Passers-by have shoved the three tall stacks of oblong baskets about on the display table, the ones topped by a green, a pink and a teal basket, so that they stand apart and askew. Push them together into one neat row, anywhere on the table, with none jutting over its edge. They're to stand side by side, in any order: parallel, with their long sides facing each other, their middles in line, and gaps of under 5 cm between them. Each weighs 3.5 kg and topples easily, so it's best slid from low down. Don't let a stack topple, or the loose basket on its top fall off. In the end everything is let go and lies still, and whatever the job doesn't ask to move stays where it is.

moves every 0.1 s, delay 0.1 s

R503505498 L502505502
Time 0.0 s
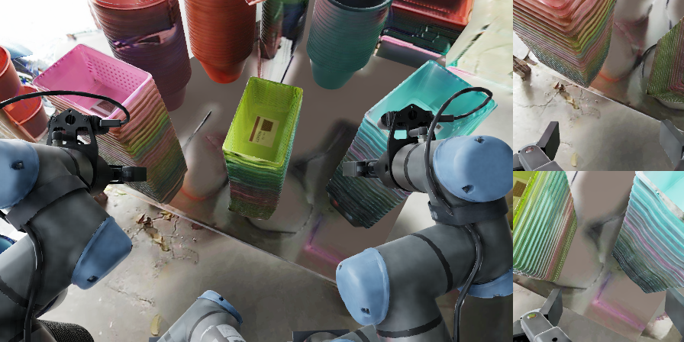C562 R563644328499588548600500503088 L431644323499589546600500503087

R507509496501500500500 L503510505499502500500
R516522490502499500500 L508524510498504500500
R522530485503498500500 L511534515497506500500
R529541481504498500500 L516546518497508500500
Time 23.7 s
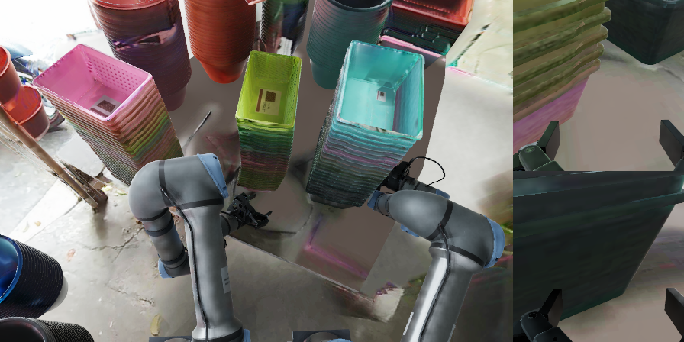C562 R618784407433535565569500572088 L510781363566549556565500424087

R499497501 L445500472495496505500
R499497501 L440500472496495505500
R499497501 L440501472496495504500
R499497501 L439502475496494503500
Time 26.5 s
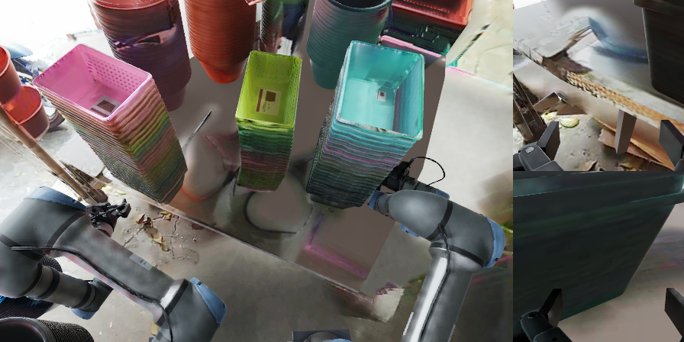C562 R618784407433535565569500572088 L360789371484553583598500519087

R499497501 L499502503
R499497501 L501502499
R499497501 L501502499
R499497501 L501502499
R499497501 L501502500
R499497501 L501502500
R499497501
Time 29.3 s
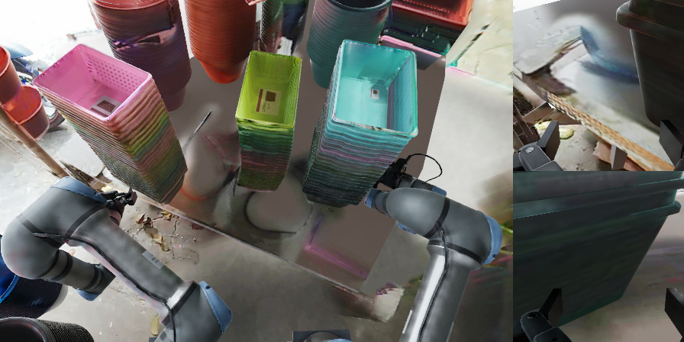C562 R614781409431534564569500573088 L364791383483552584598499521087

R495494503 L500495502
R494493503 L500494501
R495495501 L499494501501501501500
R495495501 L499494501
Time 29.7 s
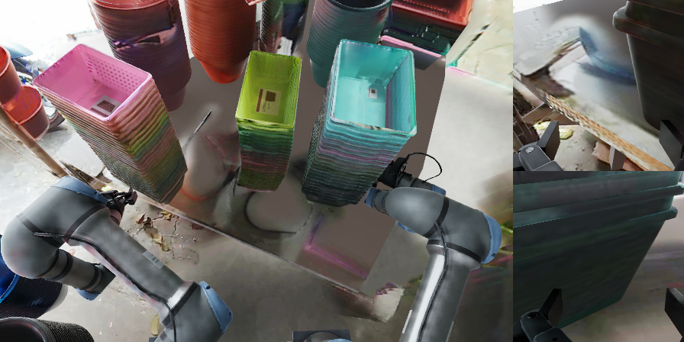C562 R613780410431533564568501573088 L364790383483552584598499521087

R495495502 L499494502
R495494502 L499495502
R495494502 L499495503501501500500
R495494502 L499495503
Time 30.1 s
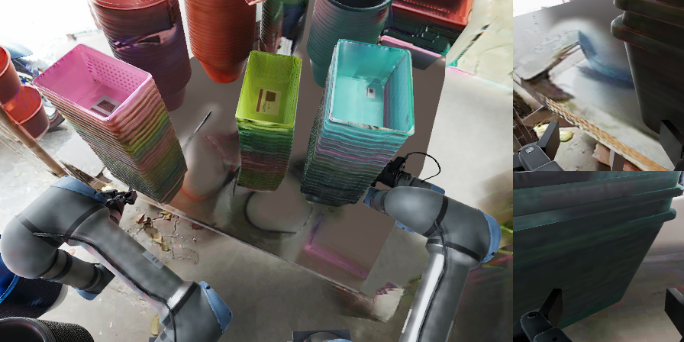C562 R611779410431533564568501573088 L364789384483551584598500520087

R495494502 L499495504501502500500
R495494502501499500500 L499495505
R495493502 L499495506501503501500
R495493502 L499494506501503501500
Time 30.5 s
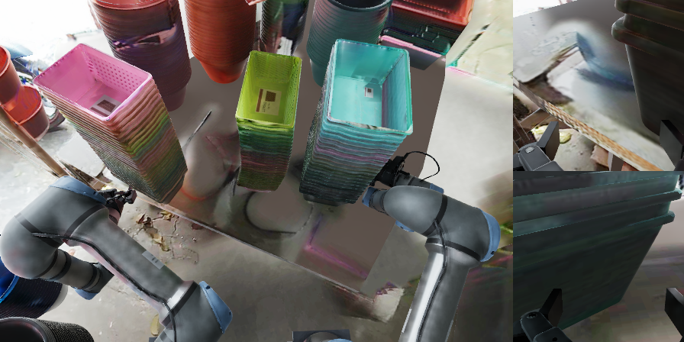C562 R610778410431533564568501573088 L364789385485551585598499518087

R494493501 L500494507501503501500
R494493501 L500495507501503500500
R494493501 L500495507501503501500
R495493502501499501500 L501495506501503501500
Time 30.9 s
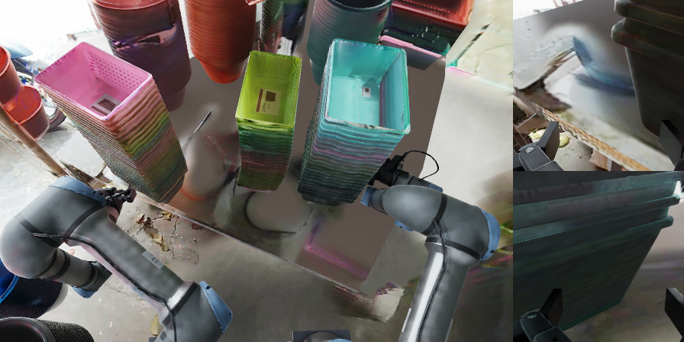C562 R608777410430533564568501574088 L364788387488550585599499514087

R495494502 L501494506501503501500
R494493502 L501494507501503500500
R493495500 L501494507501503500500
R493495500 L500495506
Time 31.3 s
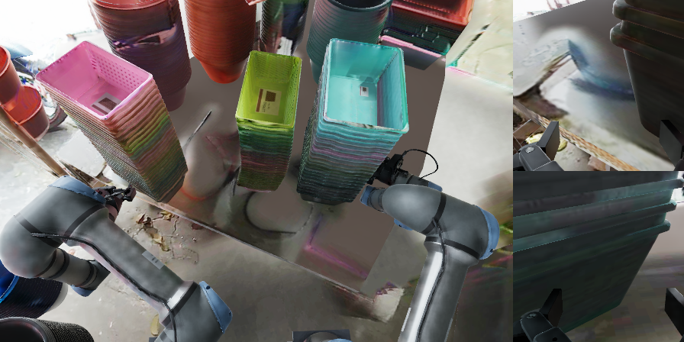C562 R607776411430532564567501574088 L364788388490550586599499512087

R493495500 L500495506501503501500
R493495501 L500495507501503501500
R493495501 L501494507501503501500
R493494501501500500500 L501494507501503500500
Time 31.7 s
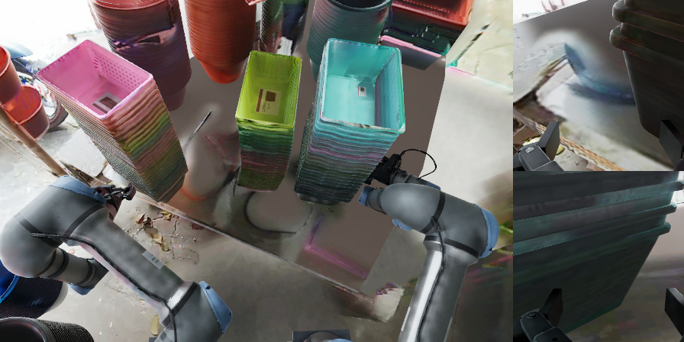C562 R605775410430532564567501574088 L364787390492550586600500509087

R496495500 L501495505
R498496500 L501496503
R499497501 L500496501
R499497501 L500496501
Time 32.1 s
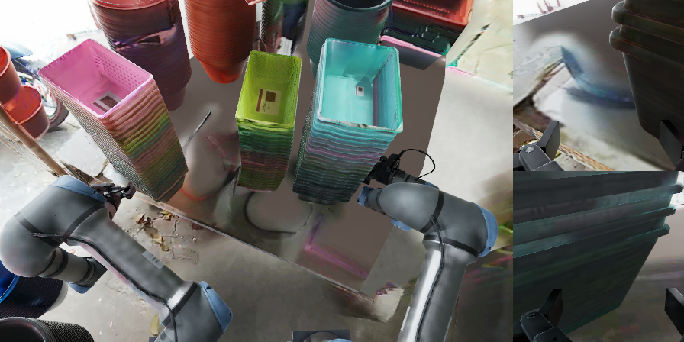C562 R604774410430532564568500574088 L365787391494550587600499507087

R499497501 L500496501
R499497501 L500496501
R499497501 L500496501
R499497501 L500497501
R499497501 L500497501
R499497501 L500497501
R499497501 L500497501
R499497501 L500497501
R499497501 L500497501
R498496501 L500497502
R497496501 L500496504501501501500
R496495502 L500496505501502501500
R495495502 L501496506
R494495502 L502497506501503500500
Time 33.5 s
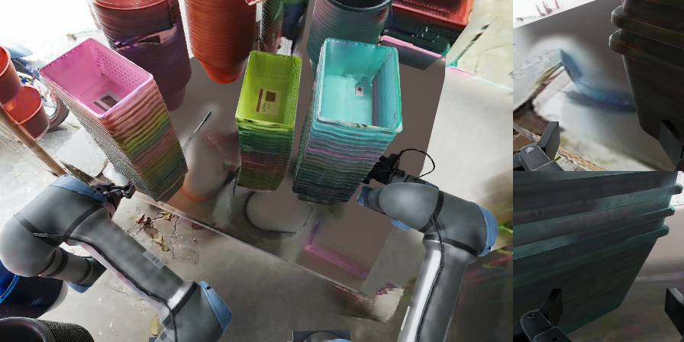C562 R604774411430532564568500574088 L365786392495549587600500506087

R494495501501499500500 L502496506501503500500
R500500500500500500500 L500500500500500500500
R500500500 L500500500
L500501497
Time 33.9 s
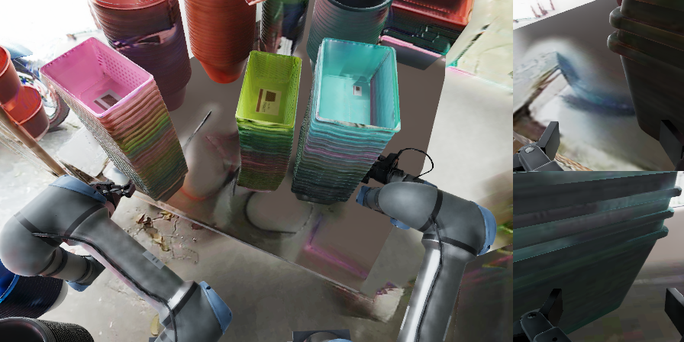C562 R603774411430532564567500574088 L365786393496549587600500504087

hold
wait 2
R502505500 L500499500500501500500
R503511500 L500498501
R501520500500499499500 L500497502
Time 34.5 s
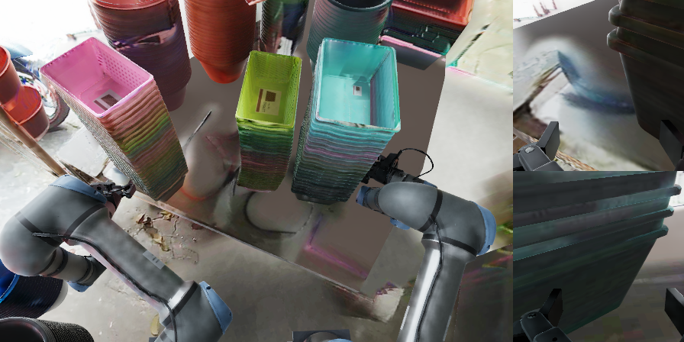C562 R603775411430532564568500574088 L365786392496549587600500504087

R498525500 L499496503500501500500
R495525500 L500495503
R494523501499499500500 L500495502501502500500
R495516501 L500494502
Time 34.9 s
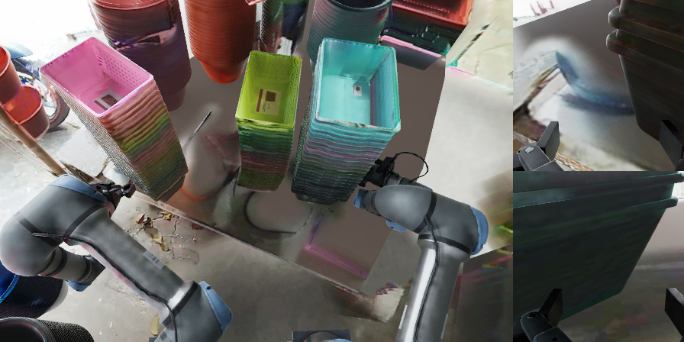C562 R602783411430532563567500574088 L365786393497549587600499504087

R496511501499498499500 L500494503
R497504500 L500494503
R498500500 L500493504501502501500
R499496501 L500493504
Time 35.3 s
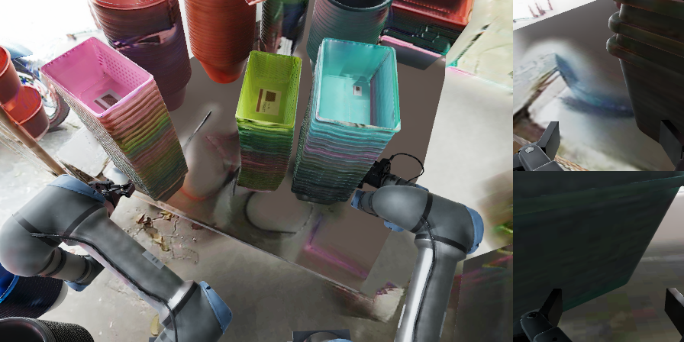C562 R600787411429534562565500576088 L365785393498549587600499503087

R499495501500499500500 L501493505
R499495501 L501494505500502500500
R499495501500498499500 L501494506
R499496501 L501495506501503500500
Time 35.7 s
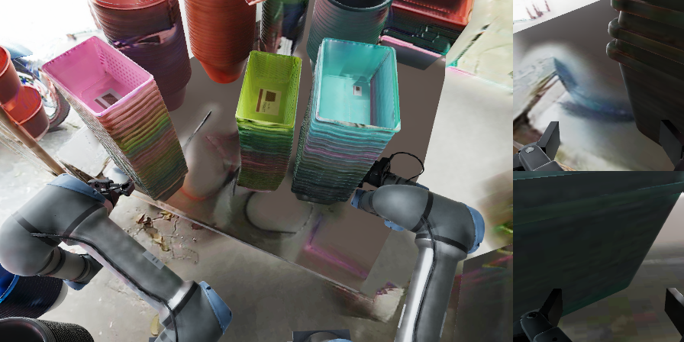C562 R600786411428534561565501576088 L365784394500549587600499501087

R499496501 L501494506501503500500
R499496501 L502495506501504500500
R499495501500499500500 L502496505
R498494501500498499500 L502495506501503500500
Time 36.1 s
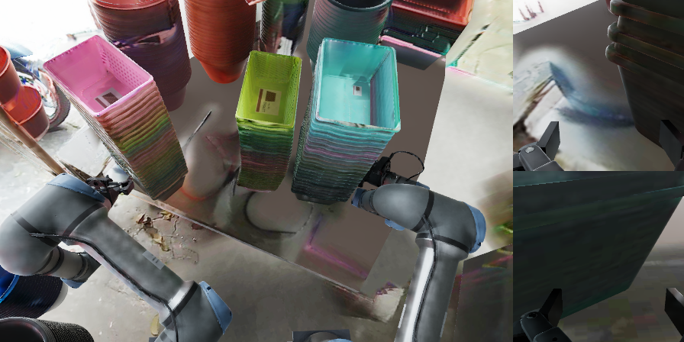C562 R600785411428535560564500577088 L365783396503548587600499497087

R497493502 L502495507
R496493502500498499500 L502494507501503501500
R495494502 L502494507501503501500
R495494502500498500500 L502495507501504501500
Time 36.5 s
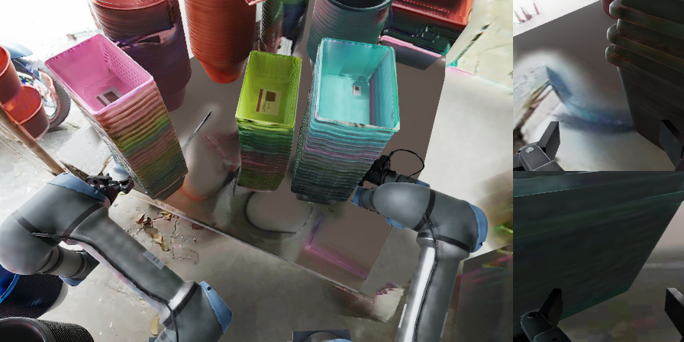C562 R599784412427536559563500578088 L366782397505548588600499495087

R494494502 L503495507501504500500
R494494502500497500500 L503495507500503500500
R494494502 L504495507500503500500
R496495502 L504495507
